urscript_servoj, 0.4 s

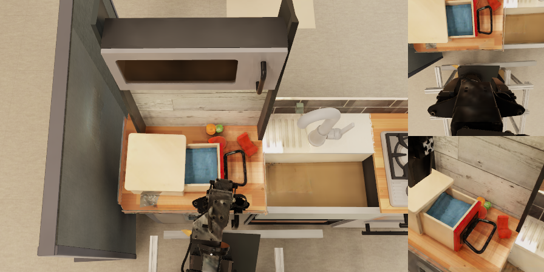R joints -7 -45 29 -1 102 -7, 104 -17 304, 6 -3 -100, -2 -100 3, 51. Camera 1 -1 1062, 31 3 -95, 2 -100 -2
servoj([-0.1188, -0.7794, 0.5126, -0.0204, 1.7748, -0.1290])
rq_move(0)

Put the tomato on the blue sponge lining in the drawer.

servoj([-0.0893, -0.6467, 0.5308, -0.0023, 1.6285, -0.1142])
